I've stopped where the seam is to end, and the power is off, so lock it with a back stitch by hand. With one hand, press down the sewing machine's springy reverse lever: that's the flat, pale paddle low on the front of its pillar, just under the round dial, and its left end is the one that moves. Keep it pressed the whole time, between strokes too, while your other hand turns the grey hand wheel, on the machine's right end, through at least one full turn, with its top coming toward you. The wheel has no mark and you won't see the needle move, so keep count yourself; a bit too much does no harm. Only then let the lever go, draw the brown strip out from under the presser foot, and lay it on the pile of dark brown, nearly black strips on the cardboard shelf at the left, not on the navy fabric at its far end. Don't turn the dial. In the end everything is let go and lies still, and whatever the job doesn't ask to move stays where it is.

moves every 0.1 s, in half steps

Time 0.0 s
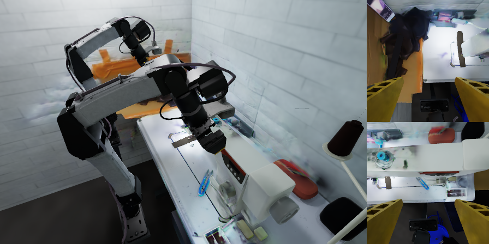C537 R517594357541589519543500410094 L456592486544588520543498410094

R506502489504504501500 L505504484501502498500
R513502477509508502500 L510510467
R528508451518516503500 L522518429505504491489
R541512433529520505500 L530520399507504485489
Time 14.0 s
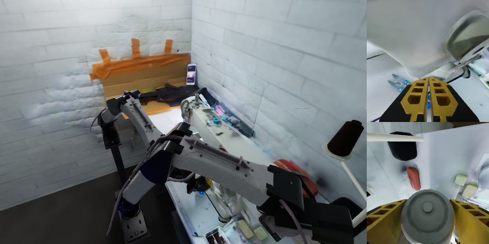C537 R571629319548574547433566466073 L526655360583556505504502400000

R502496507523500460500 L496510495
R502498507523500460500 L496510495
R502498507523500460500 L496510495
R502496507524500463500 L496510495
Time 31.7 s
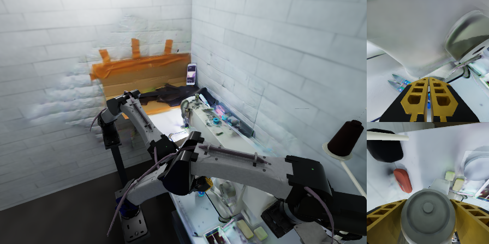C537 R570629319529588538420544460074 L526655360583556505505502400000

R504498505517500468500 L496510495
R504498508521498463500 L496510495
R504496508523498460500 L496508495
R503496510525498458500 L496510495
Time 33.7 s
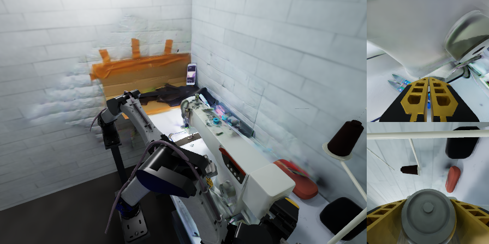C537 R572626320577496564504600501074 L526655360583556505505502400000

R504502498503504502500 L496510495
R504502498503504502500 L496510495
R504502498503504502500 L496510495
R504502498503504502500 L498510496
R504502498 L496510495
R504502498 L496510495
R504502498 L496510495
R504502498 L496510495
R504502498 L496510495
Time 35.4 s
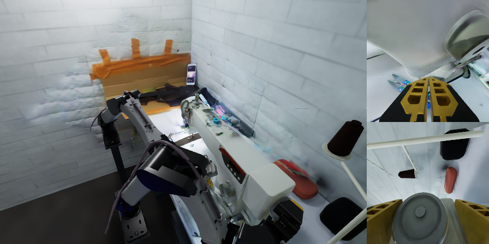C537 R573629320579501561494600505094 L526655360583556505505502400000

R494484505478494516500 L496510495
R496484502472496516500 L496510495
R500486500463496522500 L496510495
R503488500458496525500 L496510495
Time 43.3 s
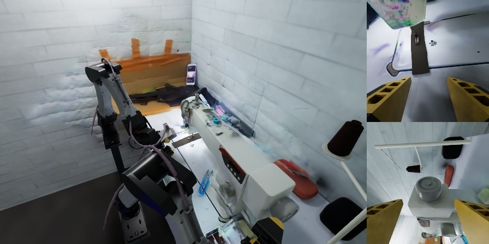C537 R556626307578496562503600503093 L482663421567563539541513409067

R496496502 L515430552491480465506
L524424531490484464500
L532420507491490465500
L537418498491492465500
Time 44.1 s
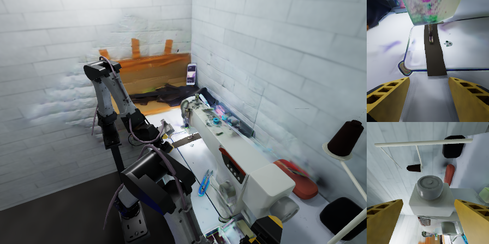C537 R556625308578496563503600503093 L480662428568560542546509412071

L535426491494494472500
L526446492498494480500
L521464493498496486500
L511480496498498493500
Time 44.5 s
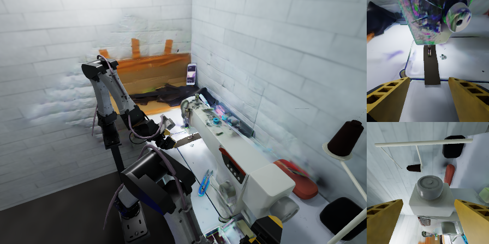C537 R556625308578496563503600503093 L484655427572554543549504413071

L504490495
L504496495
hold
hold
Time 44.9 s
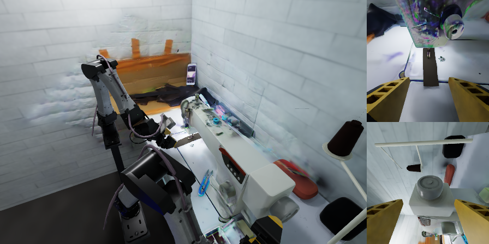C537 R556625308578496563503600503093 L485654427573553543549502413071

hold
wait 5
L506512499
L512522501500498500500
L519544505500496500500
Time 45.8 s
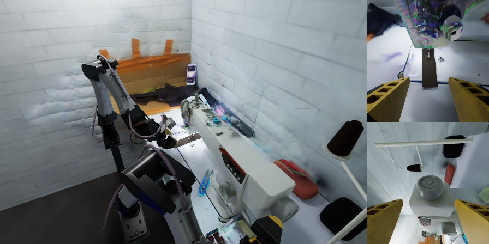C537 R556625308578496563503600503093 L486655427574552543550501413071

L524566511500494503500
L517566513502494504500
L510556510504496505500
L505542504
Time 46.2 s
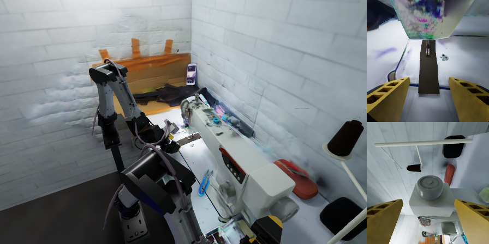C537 R556625308578496563503600503093 L489663428572553545552501415071

L503536502
L502530504
L499526504
L498520506
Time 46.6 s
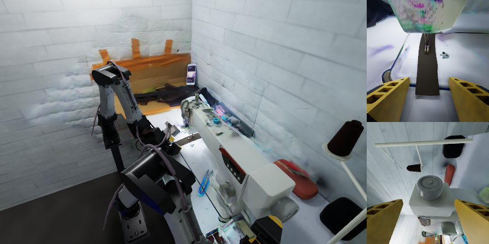C537 R556625308578496563503600503093 L489666428572553545552501415071

L498516506
L498514506500500503495
L498514506502500504495
L496514505502500504495
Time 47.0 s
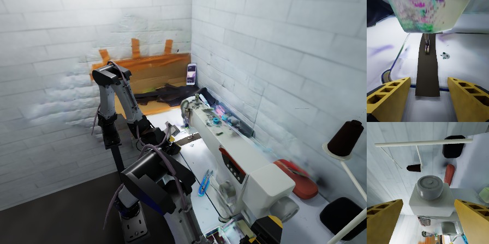C537 R556625308578496563503600503093 L490666428572553545553501415066

L496514502502502504495
L496510502500502503495
L495510504502502504495
L495510504502502504495
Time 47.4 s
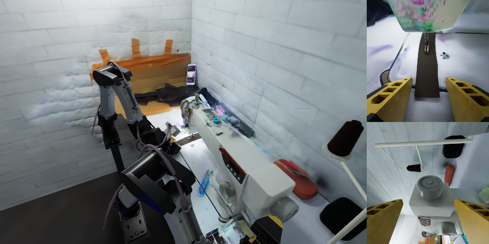C537 R556625307578496563503600503093 L490666428572552545553500415059

L493510502502502504495
L493510502502502504495
L492510504502500504495
L492510504502500504495
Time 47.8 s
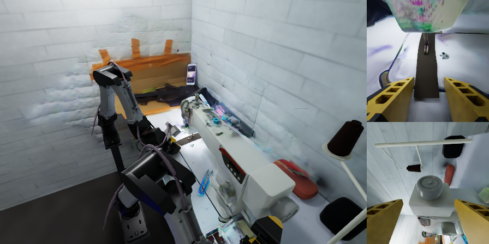C537 R556626307578496563503600503093 L490666428573552545553500415052

L492508504502500504495
L492510504502500504495
L492508504502500504495
L493508502502500504495
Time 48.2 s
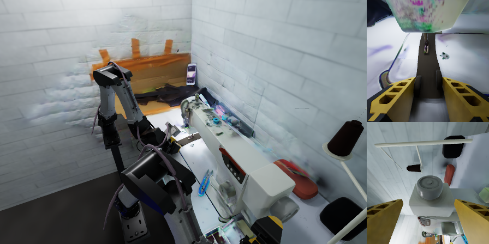C537 R556626307578496563503600503093 L490666428573552545553500415047

L493508502500500503495
L493508502500500503495
L493508502500500503495
L493508502500500503508
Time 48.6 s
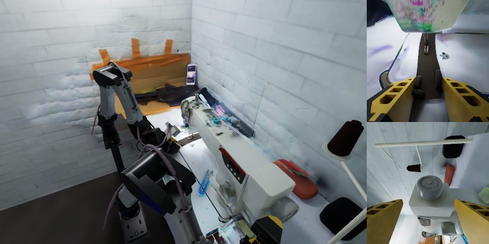C537 R556626307578496563503600503093 L490666428573552545553500415046

L493506502
L493506502
L494506501
L496506502
L496506502
L494506501
L493506502
L496506502
L494506501
L494506501
L494506501
L496506502
L492504507
L490504510
L482500519
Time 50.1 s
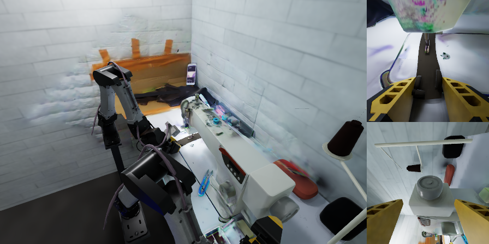C537 R556626307578496563503600503093 L490666428573552546553500415046

L476496527
L466494544
L460490555
L458482561
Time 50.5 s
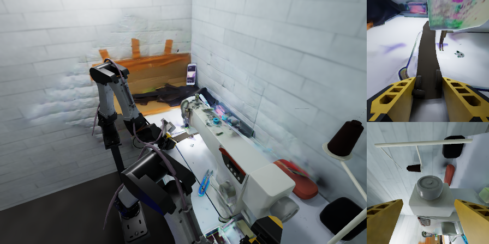C537 R556626307578496563503600503093 L483666436571553547554501416046

L461472561500506503500
L465446564502506501500
L471420566500508497500
L488390561497510490500
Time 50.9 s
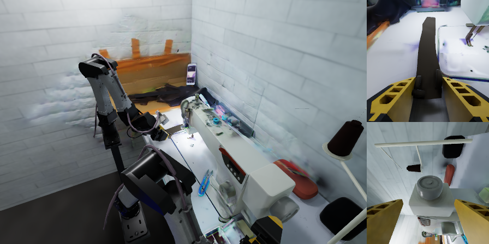C537 R556626307578496563503600503093 L472663450566558547554506416046

L503370555498510483500
L507360556499514484500
L507356559500516487500
L517336559498518483500
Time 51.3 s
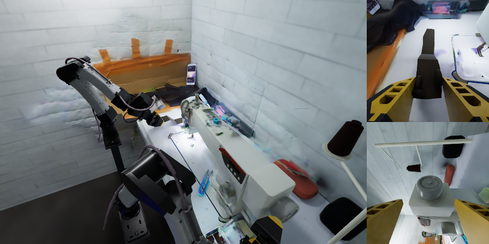C537 R556626307578496563503600503093 L466650463563563545554507416046

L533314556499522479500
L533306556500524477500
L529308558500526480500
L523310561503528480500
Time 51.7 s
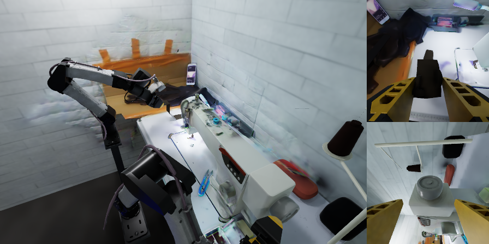C537 R556626307578496563503600503093 L466630476563567540551503414045

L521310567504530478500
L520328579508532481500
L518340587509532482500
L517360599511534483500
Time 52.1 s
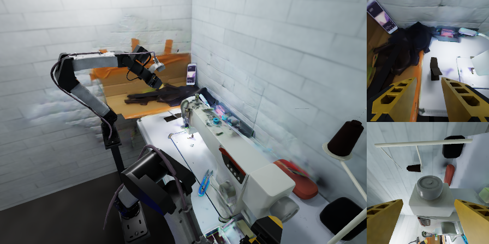C537 R556626307578496563503600503093 L465613493564570532547497412044

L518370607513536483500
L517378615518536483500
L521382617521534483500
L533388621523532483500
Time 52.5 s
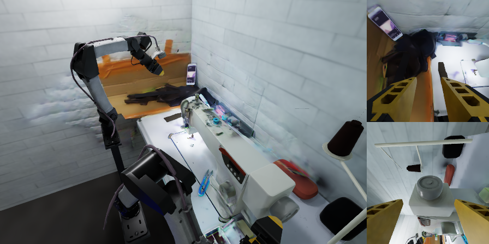C537 R556626307578496563503600503093 L465605514567571522539492408044

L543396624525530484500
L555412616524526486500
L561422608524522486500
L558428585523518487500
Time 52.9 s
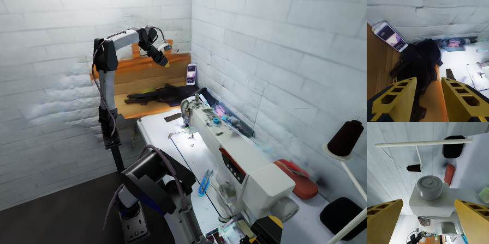C537 R556626307578496563503600503093 L473602534569571514529491405044

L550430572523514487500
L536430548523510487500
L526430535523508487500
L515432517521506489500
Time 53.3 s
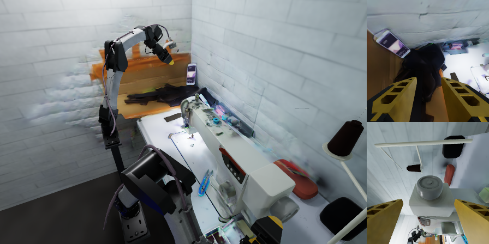C537 R556626307578496563503600503093 L479601542570570512525492404044

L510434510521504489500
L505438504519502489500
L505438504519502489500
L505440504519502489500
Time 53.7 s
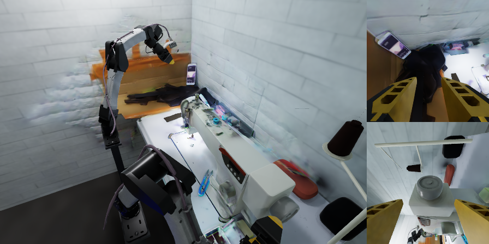C537 R556626307578496563503600503093 L479600543570570513525493403044

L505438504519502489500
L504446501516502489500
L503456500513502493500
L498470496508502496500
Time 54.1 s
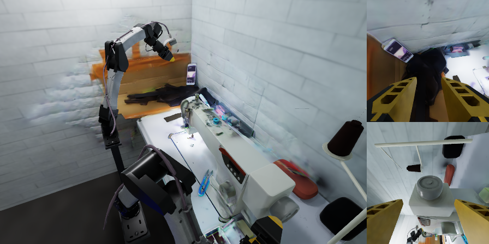C537 R556626307578496563503600503093 L480596544573567516524497403044

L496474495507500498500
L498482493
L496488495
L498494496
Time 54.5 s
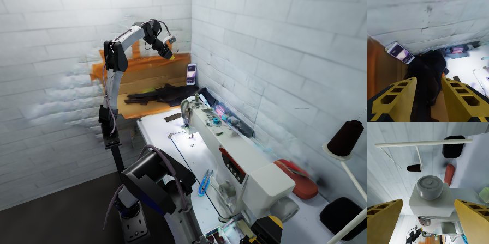C537 R556626307578496563503600503093 L480593543574565517523499403044

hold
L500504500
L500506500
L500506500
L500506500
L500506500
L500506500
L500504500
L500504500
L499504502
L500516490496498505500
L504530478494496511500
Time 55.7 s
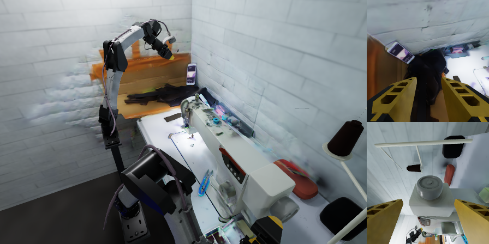C537 R556626307578496563503600503093 L479594543572567517524499403044

L510558452490492523500
L519578426487488533500
L521596410484484543500
L519604411484480546500
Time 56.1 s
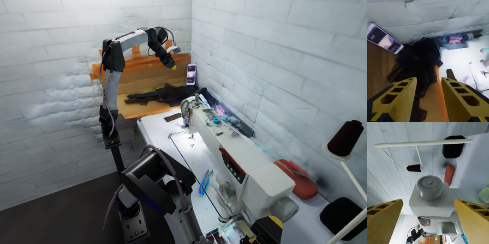C537 R556626307578496563503600503093 L483607529559580513527496404044

L512612416485476549500
L508614418485474552500
L508612418485472552514
L506614416484472553506
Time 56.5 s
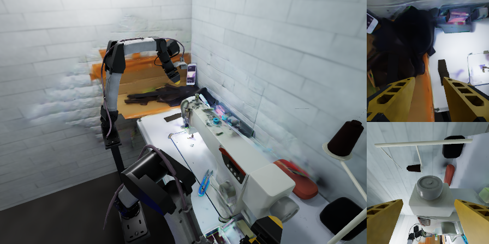C537 R556626307578496563503600503093 L486622512537593509535495406053

L508622418484472553511
L508634421483472555508
L504628430484474553513
L503612441487476546508
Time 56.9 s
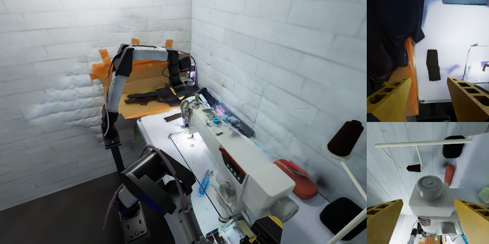C537 R556626307578496563503600503093 L488639497512599502544497410067

L501580463491480534506
L503556477496486525500
L503536492499490514500
L506522502501494508500
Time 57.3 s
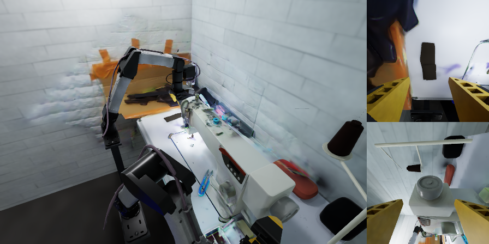C537 R556626307578496563503600503093 L488646492501600499549498413071

L505516504502496507500
L505516504501498506500
L505516504501498506500
L505516504
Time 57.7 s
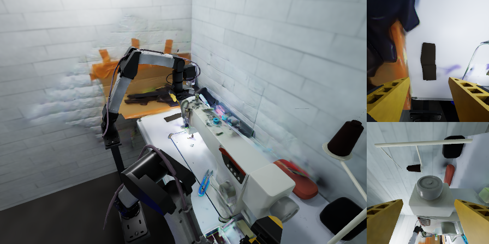C537 R556626307578496563503600503093 L488646492501600499551499414071

L503516502
L502512501
L502504501
hold
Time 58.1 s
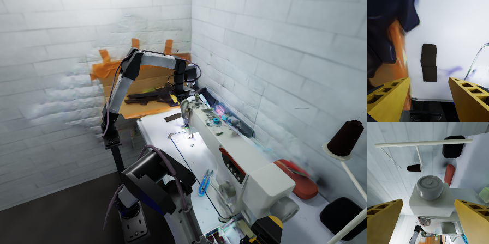C537 R556626307578496563503600503093 L489648492499600500551500414071

hold
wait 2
L500512500
L500522500
L498542499499498502500
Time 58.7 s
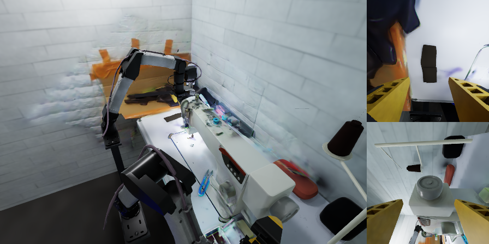C537 R556626307578496563503600503093 L490648493500600500551500414071

L497560498
L491574495498496506500
L489578494498494506500
L489570494498494506500
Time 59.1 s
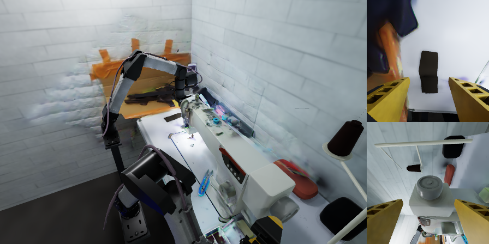C537 R556626307578496563503600503093 L491658494501600501553500415071

L488564493498496506500
L486554495496498505500
L485546493496498505500
L486538495
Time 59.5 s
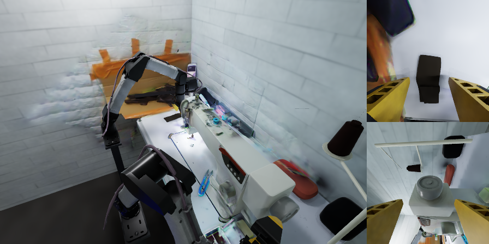C537 R556626307578496563503600503093 L491664493500600501554501416071

L486536495
L486532495
L485528493
L486522495
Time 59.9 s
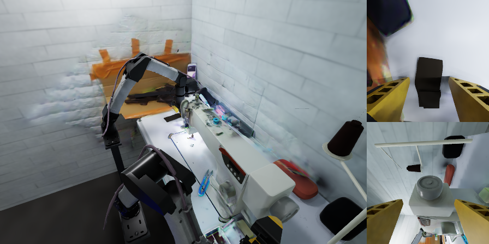C537 R556626307578496563503600503093 L491667493500600501554501416071

L488518493
L488516493498500503495
L486516495498500503495
L486516495498500503495
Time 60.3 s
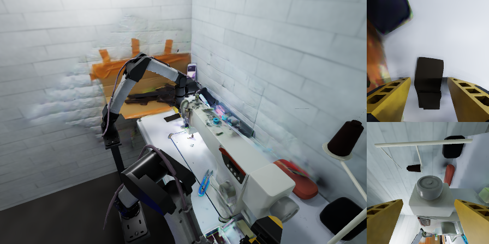C537 R556626307578496563503600503093 L490668493499600500554501416066

L491510495498500503495
L491510495498500503495
L490510497498500503495
L490510497498500503495
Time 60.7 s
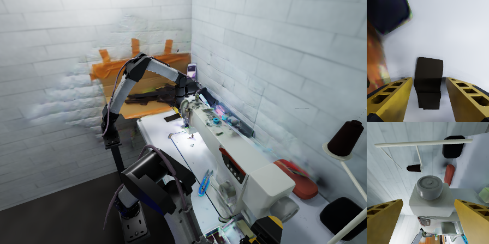C537 R556626307578496563503600503093 L490668493500600500554500416060

L490510497498500503495
L490510497498500503495
L491510495498500503495
L491510495498500503495
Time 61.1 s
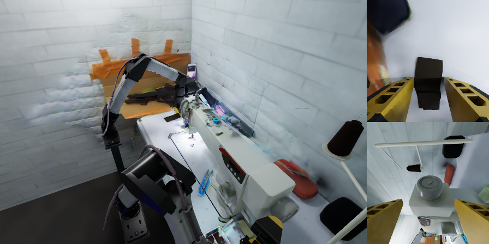C537 R556626307578496563503600503093 L490668493500600501554500416053

L491510495498500503495
L491510495498500503495
L491510495498500503495
L491510495498500503495
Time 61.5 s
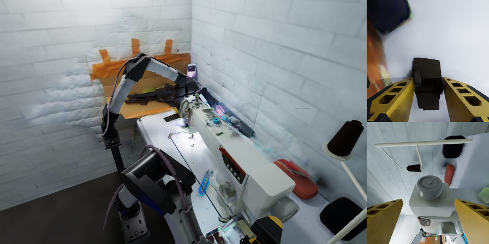C537 R556626307578496563503600503093 L490668493500600501554500416047

L491510495498500503495
L491510495498500503495
L491510495498500503495
L491510495498500503508
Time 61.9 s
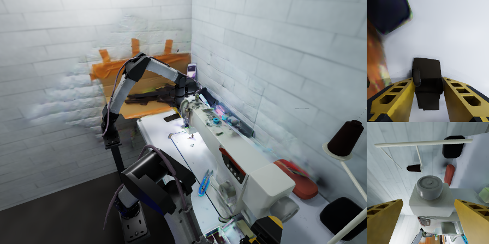C537 R556626307578496563503600503093 L490668493501600501554500416046

L491510495
L491510495
L491510495
L491510495
L491510495
L491510495
L491510495
L491510495
L491510495
L491510495
L491510495
L491510495
L491504495
L491496495
L490480497
L491462498
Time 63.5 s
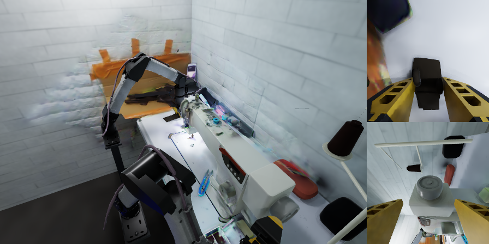C537 R556626307578496563503600503093 L489668492498600500554501416046

L493444499501500498500
L505424506507500488500
L506386515513500477500
L501350518519500469500
